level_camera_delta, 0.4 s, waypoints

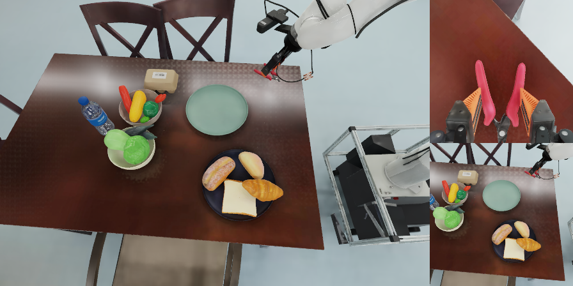R 238 747 741, -23 94 24, 73 0 69, 53. Camera 797, 0 89 45, 100 0 0

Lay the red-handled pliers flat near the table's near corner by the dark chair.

R521518492501490500459
